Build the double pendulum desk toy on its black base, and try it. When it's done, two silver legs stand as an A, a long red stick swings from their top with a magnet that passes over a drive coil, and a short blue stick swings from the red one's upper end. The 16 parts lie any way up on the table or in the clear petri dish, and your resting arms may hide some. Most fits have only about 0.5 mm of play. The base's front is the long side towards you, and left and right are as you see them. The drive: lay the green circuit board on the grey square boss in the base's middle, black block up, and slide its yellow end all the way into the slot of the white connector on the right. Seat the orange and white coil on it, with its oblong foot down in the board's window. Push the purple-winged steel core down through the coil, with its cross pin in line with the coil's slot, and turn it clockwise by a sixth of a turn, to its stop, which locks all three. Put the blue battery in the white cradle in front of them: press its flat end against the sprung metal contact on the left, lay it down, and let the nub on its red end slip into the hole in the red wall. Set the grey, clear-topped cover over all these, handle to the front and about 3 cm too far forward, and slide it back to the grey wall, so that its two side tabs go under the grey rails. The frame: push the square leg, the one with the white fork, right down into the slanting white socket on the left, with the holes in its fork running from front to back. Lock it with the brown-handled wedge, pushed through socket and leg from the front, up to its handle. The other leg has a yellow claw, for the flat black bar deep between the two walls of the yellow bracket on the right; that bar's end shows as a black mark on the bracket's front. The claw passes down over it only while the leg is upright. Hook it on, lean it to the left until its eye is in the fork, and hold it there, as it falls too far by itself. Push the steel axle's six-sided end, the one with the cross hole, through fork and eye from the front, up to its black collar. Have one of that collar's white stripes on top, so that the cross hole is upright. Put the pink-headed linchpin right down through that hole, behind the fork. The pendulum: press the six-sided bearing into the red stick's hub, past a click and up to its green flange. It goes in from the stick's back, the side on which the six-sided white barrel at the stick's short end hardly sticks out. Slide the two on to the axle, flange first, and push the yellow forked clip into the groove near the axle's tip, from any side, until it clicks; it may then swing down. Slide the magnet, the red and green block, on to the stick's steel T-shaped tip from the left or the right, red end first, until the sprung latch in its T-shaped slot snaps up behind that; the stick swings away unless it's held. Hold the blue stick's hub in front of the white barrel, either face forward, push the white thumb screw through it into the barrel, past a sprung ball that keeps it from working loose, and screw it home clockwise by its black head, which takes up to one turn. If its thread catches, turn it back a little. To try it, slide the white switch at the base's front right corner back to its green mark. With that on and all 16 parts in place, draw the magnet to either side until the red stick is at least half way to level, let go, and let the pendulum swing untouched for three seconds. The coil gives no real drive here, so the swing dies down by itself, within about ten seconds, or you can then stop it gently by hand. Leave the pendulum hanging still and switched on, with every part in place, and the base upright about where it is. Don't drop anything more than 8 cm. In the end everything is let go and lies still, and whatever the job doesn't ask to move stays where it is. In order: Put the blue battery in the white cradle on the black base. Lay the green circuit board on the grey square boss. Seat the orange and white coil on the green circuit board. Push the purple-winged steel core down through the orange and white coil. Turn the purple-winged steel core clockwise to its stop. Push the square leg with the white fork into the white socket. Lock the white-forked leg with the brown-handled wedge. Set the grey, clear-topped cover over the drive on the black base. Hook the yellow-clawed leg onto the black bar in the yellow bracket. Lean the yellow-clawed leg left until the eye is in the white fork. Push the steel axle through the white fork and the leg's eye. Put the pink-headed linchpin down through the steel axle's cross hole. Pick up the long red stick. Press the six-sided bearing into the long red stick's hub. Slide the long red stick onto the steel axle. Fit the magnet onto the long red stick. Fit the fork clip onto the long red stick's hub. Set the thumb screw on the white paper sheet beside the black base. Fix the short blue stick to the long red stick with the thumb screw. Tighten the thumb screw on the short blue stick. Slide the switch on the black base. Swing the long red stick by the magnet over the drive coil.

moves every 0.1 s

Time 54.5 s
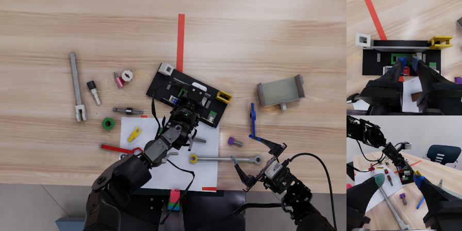C585 R541769256425503566566501575069e579720196 L513792291527578556590500456014e461734227

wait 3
L502500499
L505501497
L506500496
L507501495499500501490
L509501493
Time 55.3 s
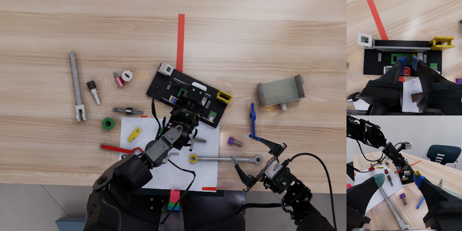C585 R541769256425503566566501575069e579720196 L513792291525578557591501458014e461734227

L510501492
L508501494
L507501495
L506501495
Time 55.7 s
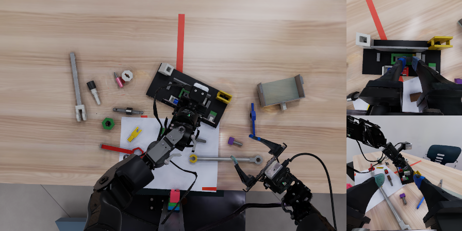C585 R541769256425503566566501575069e579720196 L514792290525578557591502458014e462734227

L506501495
L506501495
L506501495
L505501496
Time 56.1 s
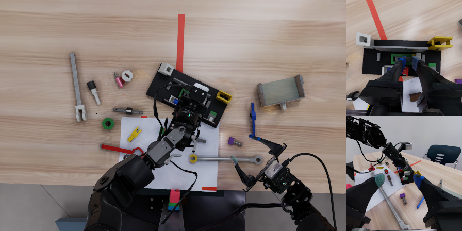C585 R541769256425503566566501575069e579720196 L514792291524578557591502458014e462734227

L505501496
L500500500500500500490
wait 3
L498500501
L495500502499501499490
L493500503499501498490
L494499503
L495499503
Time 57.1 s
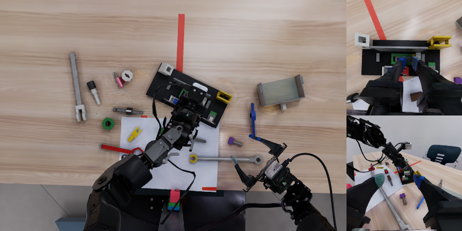C585 R541769256425503566566501575069e579720196 L514792290527578556590500456014e461734227

L495500503
L495500503
L495499503
L495499503
L495500503
L497500502
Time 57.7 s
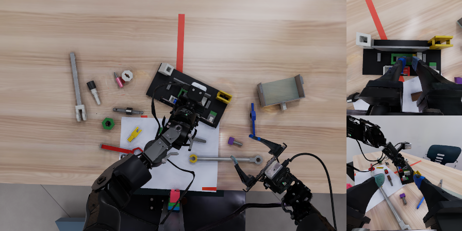C585 R541769256425503566566501575069e579720196 L513792291527578556590500457014e461734227

L498500502
L498500502
L499500501
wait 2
L502500499
L505501497
L507501496
L508501495
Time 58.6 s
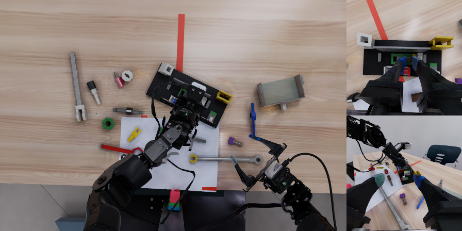C585 R541769256425503566566501575069e579720196 L513792291526578557591500458014e461734227

L510501494499501501490
L511501493
L509501493
L507501494
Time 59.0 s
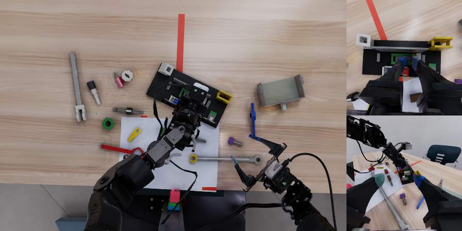C585 R541769256425503566566501575069e579720196 L514792291525578557591502458014e462734227

L506501495
L506501495
L506501495
L506501495
L506501495
L500500500500500500490
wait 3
L498500501
L496500502
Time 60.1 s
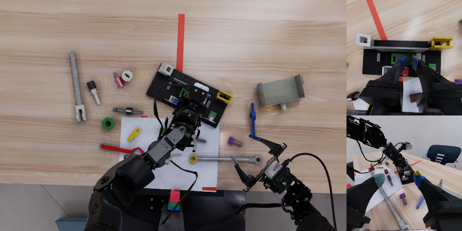C585 R541769256425503566566501575069e579720196 L514792291524578557591502458014e462734228

L494500504499501498490
L493499504
L494500503
L494500503
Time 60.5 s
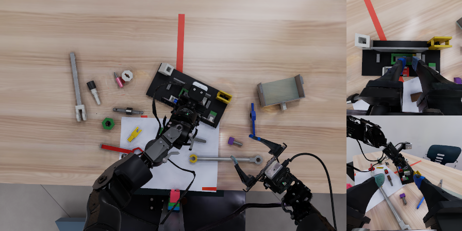C585 R541769256425503566566501575069e579720196 L514792291527578556590500456014e461734228

L494500503
L494500503
L494500503
L496500503
L497500502
